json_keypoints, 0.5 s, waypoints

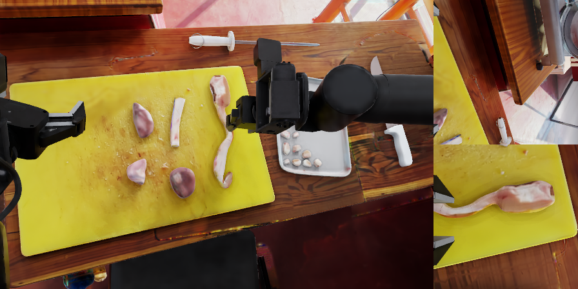R 356 -39 87, 9 0 -100, -6 -100 -1, 39. L 356 323 218, 78 -23 -58, -27 -96 2, 107. Camera 142 185 705, 26 -25 -93, -6 -97 24
{"right": {"points": [345.9, -39.7, 206.4, 358.2, -9.8, 87.0, 354.4, -69.1, 86.6]}, "left": {"points": [262.9, 349.8, 288.1, 339.7, 261.7, 219.1, 373.3, 383.8, 217.0]}}

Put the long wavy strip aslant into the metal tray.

{"right": {"points": [348.4, -20.7, 206.6, 361.5, 8.7, 87.2, 358.4, -51.1, 87.1]}}
